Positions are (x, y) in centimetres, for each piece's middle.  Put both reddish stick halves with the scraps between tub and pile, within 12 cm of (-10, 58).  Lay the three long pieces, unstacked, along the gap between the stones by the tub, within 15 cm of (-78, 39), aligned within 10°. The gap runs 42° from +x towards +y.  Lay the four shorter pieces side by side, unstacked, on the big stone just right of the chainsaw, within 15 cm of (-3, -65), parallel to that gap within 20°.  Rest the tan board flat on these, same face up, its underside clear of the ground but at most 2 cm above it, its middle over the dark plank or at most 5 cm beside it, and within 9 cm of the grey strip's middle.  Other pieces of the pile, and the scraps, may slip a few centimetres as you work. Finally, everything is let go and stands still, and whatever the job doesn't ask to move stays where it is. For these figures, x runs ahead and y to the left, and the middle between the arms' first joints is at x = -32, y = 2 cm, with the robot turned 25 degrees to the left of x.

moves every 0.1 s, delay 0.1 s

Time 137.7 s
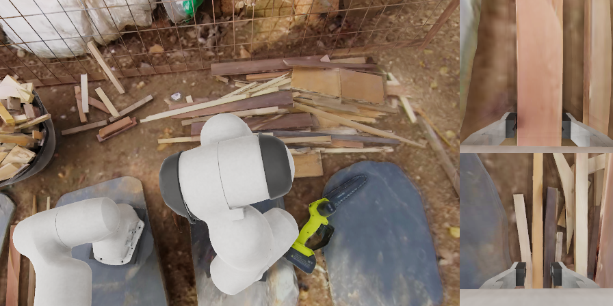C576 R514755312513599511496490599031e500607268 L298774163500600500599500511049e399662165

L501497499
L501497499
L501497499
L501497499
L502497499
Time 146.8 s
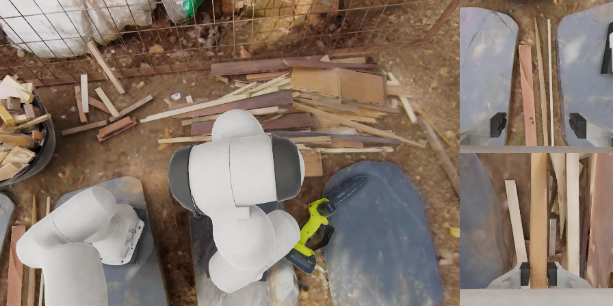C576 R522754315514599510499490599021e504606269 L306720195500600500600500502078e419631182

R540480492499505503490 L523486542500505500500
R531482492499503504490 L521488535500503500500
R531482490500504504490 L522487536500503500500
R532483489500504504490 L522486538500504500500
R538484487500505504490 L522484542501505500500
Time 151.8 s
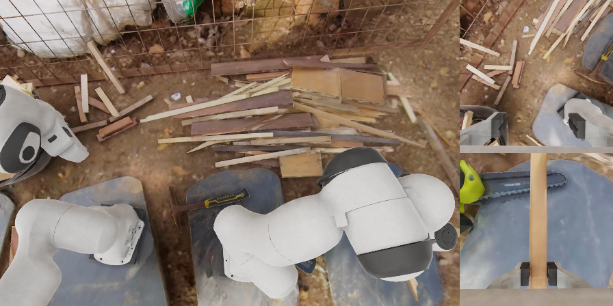C576 R641748239502600502592497538021e562613254 L385691309502600502565500424077e372622189

R529519472500509502490 L535507512498507503500e488480530
R530520471501509502490 L536508512498508503500e489479532
R533520467501510502490 L541508514499509502500
R528518473501508502490 L534506512499507502500
R526522476501507502490 L535507512499507502500
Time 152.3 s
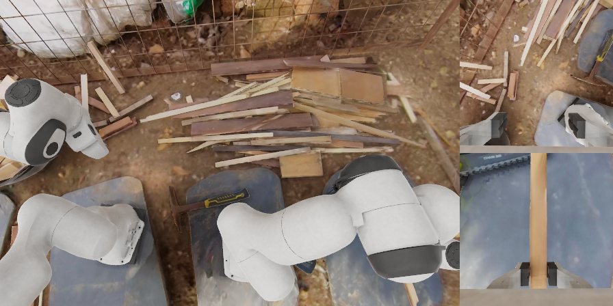C576 R648753226501600503596498526021e571620252 L400694313502600501555500417077e367616199

R524526480501507502490 L537509511498507502500
R523529482501507502490 L541510512499509502500
R520525487500505502490 L533509510498507503500
R516525492500503501490 L535510510498507503500
R512525498 L537511510499507503500
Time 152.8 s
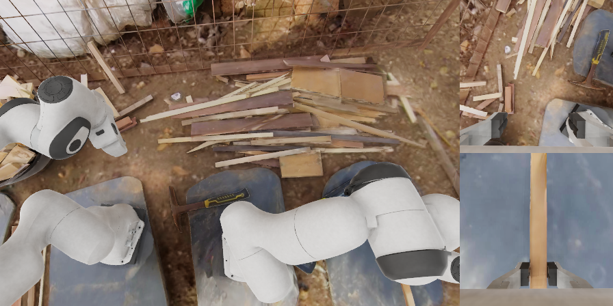C576 R654760218500600503598500519021e578627250 L413698316503600501545500411077e366610211

R510525501 L543512511499509503500
R509520501 L535510508499507503500
R509518500 L536511508499507503500
R509516499 L535511509499507503500
R509514499 L535511509499507502500
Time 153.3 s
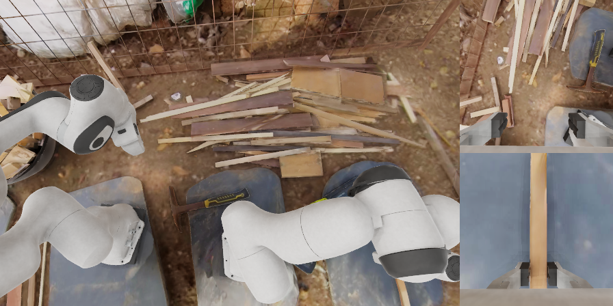C576 R654766219498600504598501517021e582632249 L427702319502600501535500407077e370603223

R509513498 L533510508499507502500
R509511498 L525508507499506502500
R509508498 L521507506499505502500
R509506499 L517505506500504502500
R509505499 L515504505500504501500
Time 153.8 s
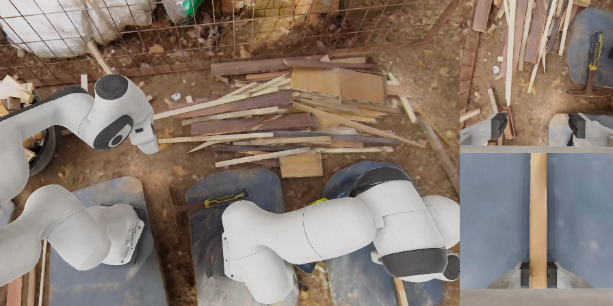C576 R654769218498600504598501517021e583634249 L437705321501600500529500404077e376600233

R509504500 L514503504500504501500
R509504499 L513503503499504501500
R508504499 L512502503499504501500
R505504499 L512503503499504500500
R503503499 L512503503500504500500
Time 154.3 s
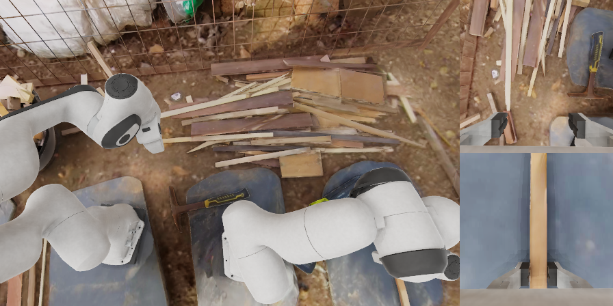C576 R656769218499600504598500518021e584634249 L441706322500600500526500403077e379598237

L509502502500504500500
L506501502500503501500
R499498501 L504500501
R499498501 L503500501
R499498501 L502500501
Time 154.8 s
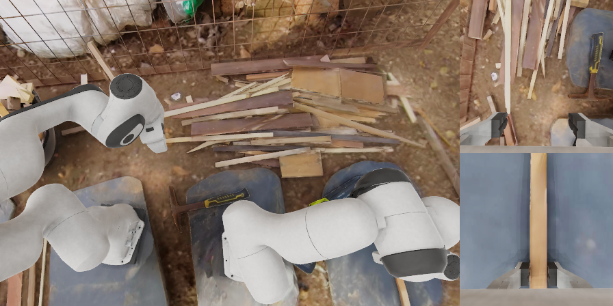C576 R657770218500600503598500518021e585636249 L443707322500600500525500403077e380598239

R499498501
R499498501
R499498501
R499498501
R499498501 L498500501
R499498501 L497499501
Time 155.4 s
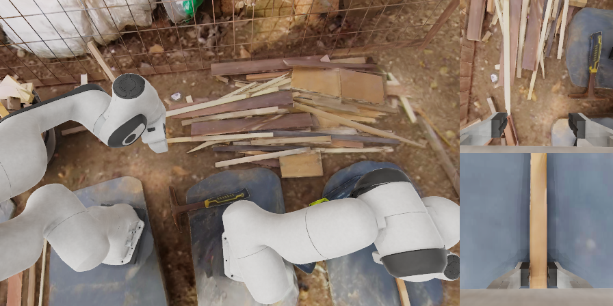C576 R657770218500600503598500518021e585636249 L444707322500600500523500403077e381598239

R499498501 L497499500
R499498501 L498499500
R499498501
R499498501
R499498501
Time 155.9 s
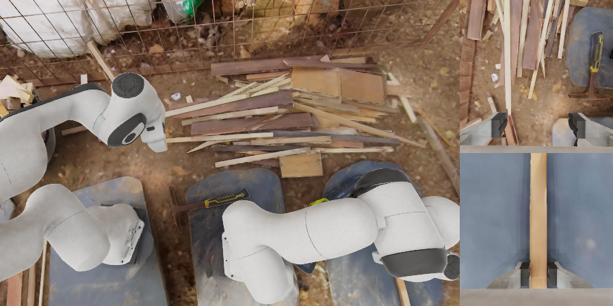C576 R657770218500600503598500518021e585636249 L443707323500600500523500403077e381598239

R499498501500500500514
R499498501500500500514
R498499501500500501514
R498500500
R497500500
R497500500
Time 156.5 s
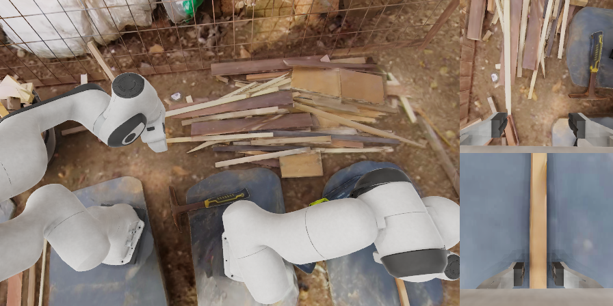C576 R657770218500600504598499518035e584635249 L443707323500600500523500403077e382598239

R498500500
R498484500
R498468500
R489453512500497501500
R480443525501495501500
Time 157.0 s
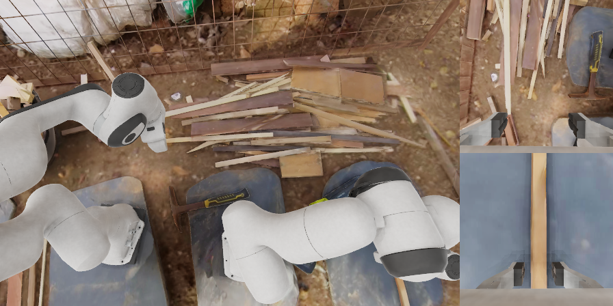C576 R657767219500600503598500518035e582633249 L443707322499600500523500403077e382598239

R472452536501493501500
R467464542501492502500
R465477541500492502500
R474488526499494502500
R476491523498494501500
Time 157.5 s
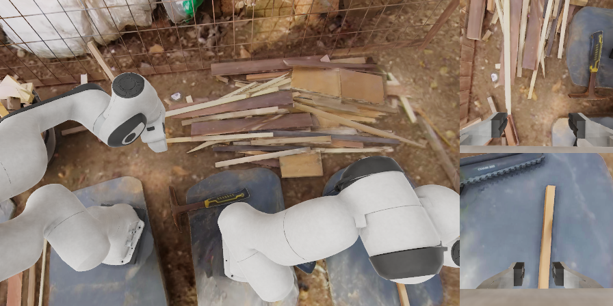C576 R649752233498600506597500525035e570619252 L443707323499600500523500403077e382598239

R479490522498493500500
R477488527498492500500
R483489522498494500500
R481487525498493499500
R480487526498492498500
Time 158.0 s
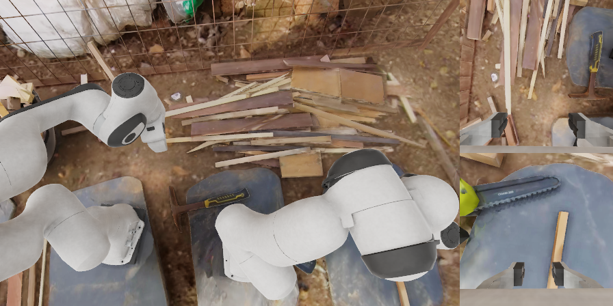C576 R640750244495600506595502533035e563614254 L443707323500600500523500403077e381598239

R477486529497491498500
R482488522498493498500
R481488524498492498500
R481488525498491498500
R478488529497490497500
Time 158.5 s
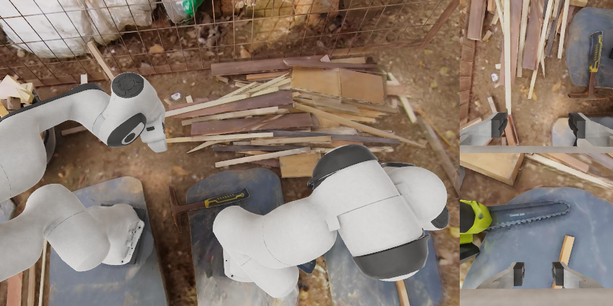C576 R632746256495600505591503541035e556610255 L443707323500600500523500403077e381598239

R483490522498492497500
R481490524498491497500
R480490525498489496500
R478489529498487496500
R483490523498490496500
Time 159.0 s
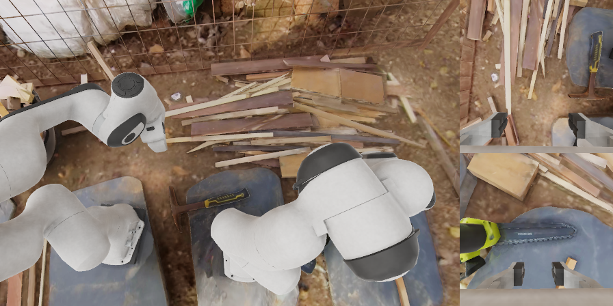C576 R623744267496600502585502552035e550606255 L443707323500600500523500403077e381598239

R481491525499489496500
R480491526498488495500
R477491529498486494500
R482493523499489495500
R479494523500489495500
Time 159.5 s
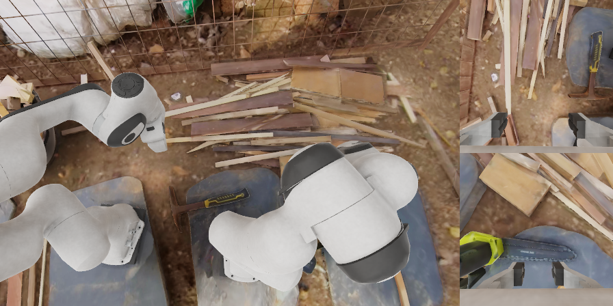C576 R614742278499600500577501564035e544604254 L443707322500600500523500403077e381598239

R476495522500488496500
R472495525499487495500
R478496521500490496500
R474497521500490496500
R472498520501489496500
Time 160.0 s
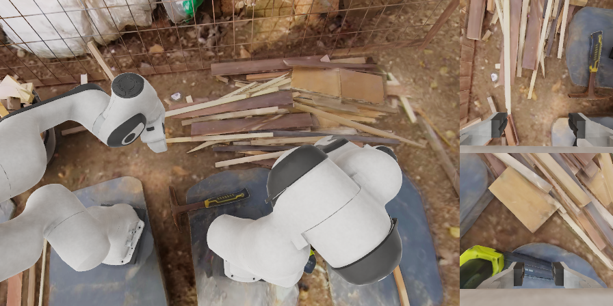C576 R603741287503600499567499575035e539602253 L443707322500600500523500403077e381598239

R467499522500488496500
R474499518501491497500
R471500518501491497500
R470500517501491497500
R465502518501490497500
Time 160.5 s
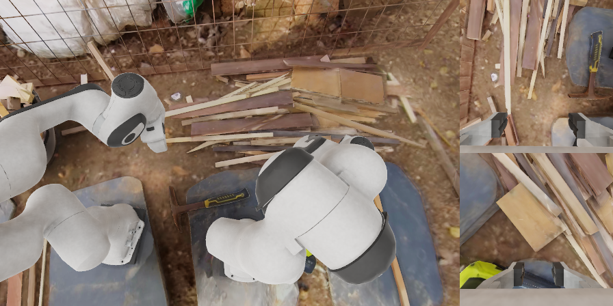C576 R591742294505600499557498582035e535601253 L443707322500600500523500403077e381598239

R473501515501493498500
R470502515502493498500
R469502514502492498500
R464504515502491497500
R471502512501493498500
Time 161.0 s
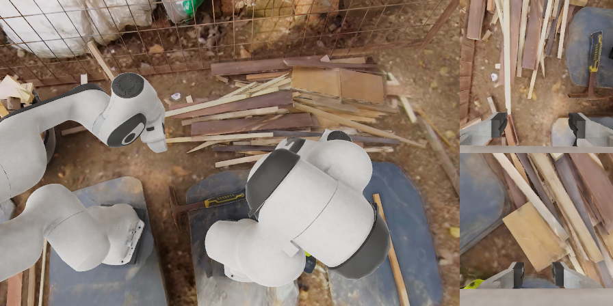C576 R578744299506600499548498588035e532600254 L443707322500600500523500403077e381598239

R469503513501493498500
R467503514501493499500
R463504516502492498500
R471503514502493499500
R469505514502493499500
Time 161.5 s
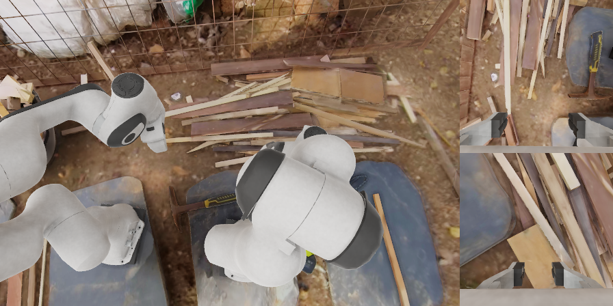C576 R564746303507600500540497592035e529600255 L443707322500600500523500403077e381598239

R468506514502492499500
R464507516501492498500
R472507513501493498500
R470508514501493498500
R470510513501492498500
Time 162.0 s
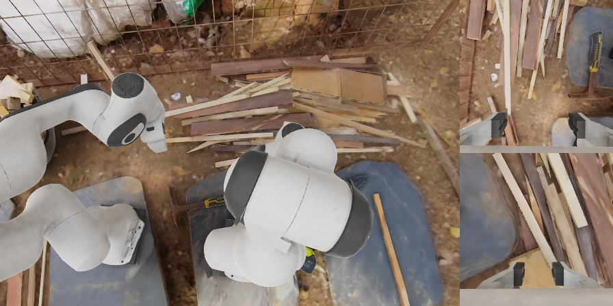C576 R550747308507600502531496595035e525600257 L443707322500600500523500403077e381598239

R466512514501491498500
R475512511500493498500
R473514510500492497500
R470515510500491497500
R465516510500489497500
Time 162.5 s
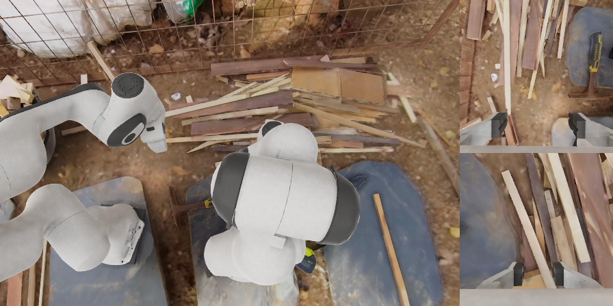C576 R536748310507600503522495597035e521601259 L443707322500600500523500403077e381598239

R473515509500492497500
R472514506500491497500
R471514503501489497500
R466514501501487497500
R474512501501490497500
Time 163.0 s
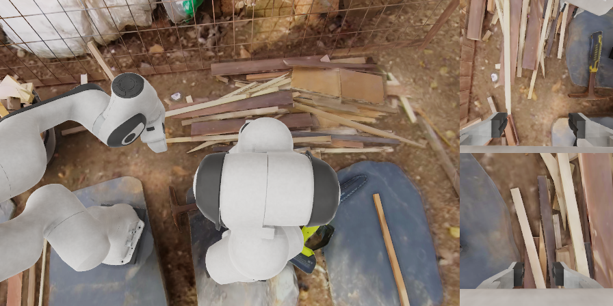C576 R522751311508600504510495599035e514602262 L443707322500600500523500403077e381598239

R474513497501489497500
R477512494502488496500
R478512493502488496500
R479512493501489496500
R485511496501491497500
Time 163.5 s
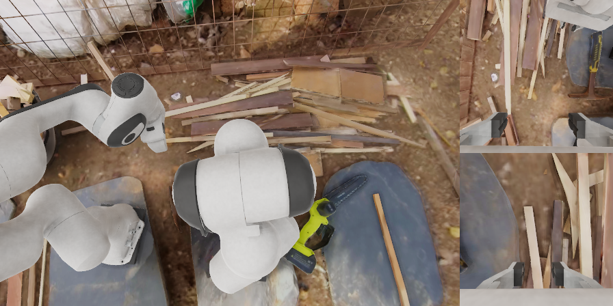C576 R509753307508599506496494600035e506603262 L443707322500600500523500403077e381598239

R492513500501493497500
R498515503502495497500
R501517504502496497500
R501518505501497497500
R500518504501497497500
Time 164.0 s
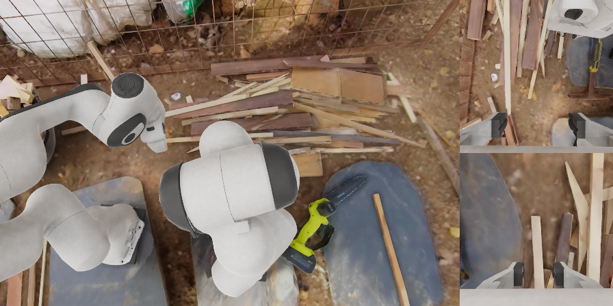C576 R504755304509599507489494599035e500604264 L443707322500600500523500403077e381598239

R498518505501497498500
R498518506501497498500
R499516507501497498500
R501514509501498498500
R502512511
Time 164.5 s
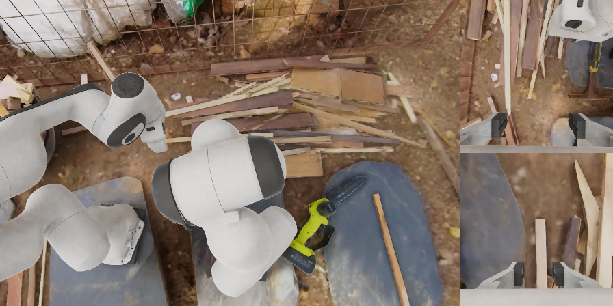C576 R503758302509599508486494599035e496607267 L443707322500600500523500403077e381598239

R503510512
R502509512
R502509511
R503509509
R504509505
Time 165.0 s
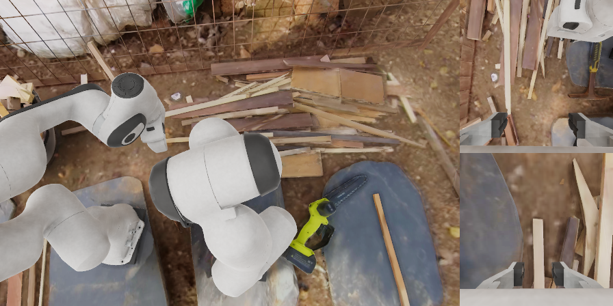C576 R502759304509599509486492599035e495608268 L443707322500600500523500403077e381598239

R504507502
R503503500
hold
R499497499
R498496500
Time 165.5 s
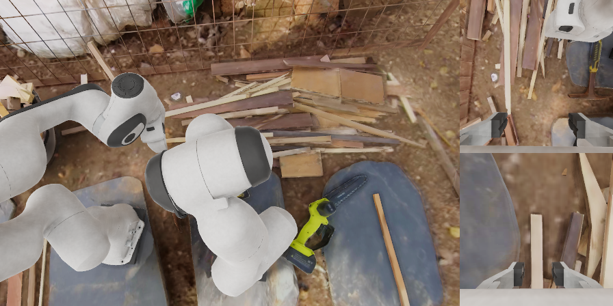C576 R504762305511599508485493599035e492611272 L443707322500600500523500403077e381598239

R498496500
R498496499
R498496499
R498496499
R498496499
R498496499
R499497499
R500498498
R501499497
R501500496
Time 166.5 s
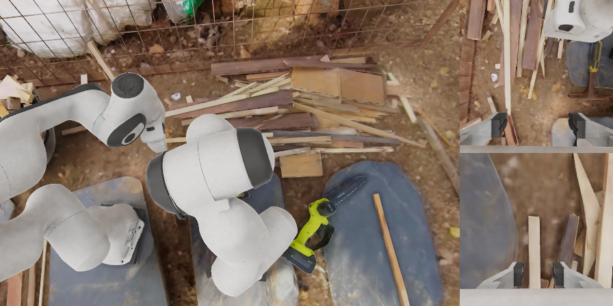C576 R503761306510599509485492599035e493611271 L443707322500600500523500403077e381598239

R502500497
R501500498
hold
hold
hold
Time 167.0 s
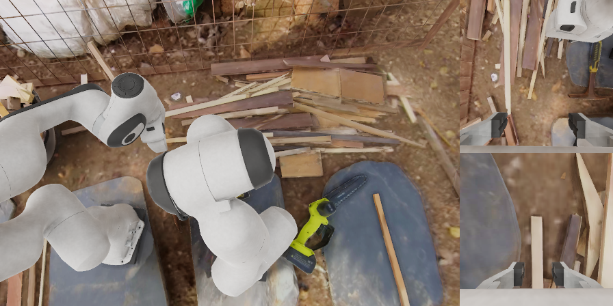C576 R503761305510599509485493599035e493610271 L443707322500600500523500403077e381598239

R502509503
R503517505
R503518506
R504522507500499499500
R504525508
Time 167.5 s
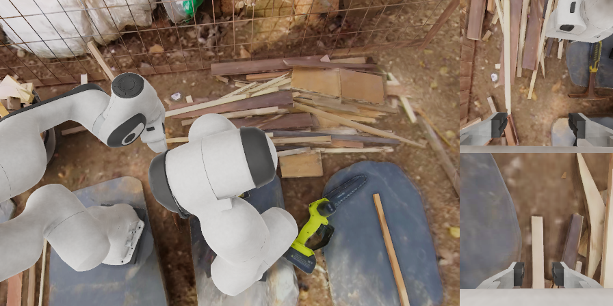C576 R503761305510599508486494599035e494611272 L443707322500600500523500403077e381598239

R503528507
R503529507
R502528506
R502527506
R502524506
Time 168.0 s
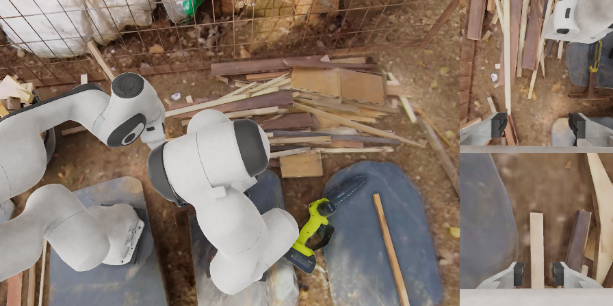C576 R504766305510599508485494599035e492615277 L443707322500600500523500403077e381598239

R502523505
R502523505
R501522505
R501520505
R501518504
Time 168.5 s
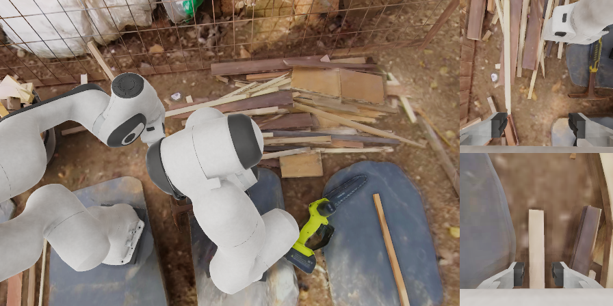C576 R504769306511599508485494599035e490618280 L443707322500600500523500403077e381598239

R501516504
R500515503
R500514503
R500514503
R502514502
